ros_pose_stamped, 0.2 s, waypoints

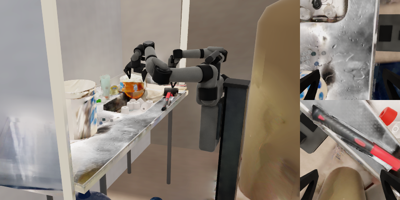R 410 -341 153, 5 5 -100, 70 -72 0, 89. L 478 49 292, 9 -25 -96, -100 -3 -9, 89. Base. Camera -315 1616 796, 39 -86 -34, -91 -41 0
right_pose: {position: {x: 0.4097, y: -0.3405, z: 0.1534}, orientation: {x: -0.926, y: -0.377, z: -0.035, w: 0.015}}
right_gripper: {position: 0.0893}
left_pose: {position: {x: 0.4785, y: 0.0489, z: 0.2915}, orientation: {x: 0.708, y: -0.693, z: 0.124, w: 0.058}}
left_gripper: {position: 0.0889}
base: {forward: 0.0000, left: 0.0000, turn_left: 0.000}

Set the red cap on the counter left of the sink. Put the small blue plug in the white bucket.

right_pose: {position: {x: 0.4096, y: -0.3404, z: 0.1536}, orientation: {x: -0.926, y: -0.377, z: -0.036, w: 0.015}}
left_pose: {position: {x: 0.4784, y: 0.0488, z: 0.2915}, orientation: {x: 0.708, y: -0.693, z: 0.123, w: 0.059}}
left_gripper: {position: 0.0895}
base: {forward: 0.0097, left: -0.0018, turn_left: 0.005}
